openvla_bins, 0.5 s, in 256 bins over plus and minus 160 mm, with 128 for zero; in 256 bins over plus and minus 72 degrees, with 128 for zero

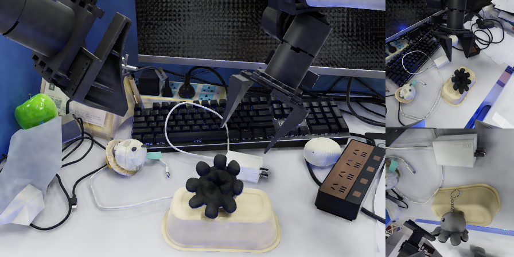R 81 7 722, -46 85 25, 84 51 -20, 73. L -108 -39 580, 64 29 72, 58 43 -69, 74. Camera 541, 0 -85 -53

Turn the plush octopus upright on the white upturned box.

128 128 128 128 129 128 252 128 129 129 128 128 128 255
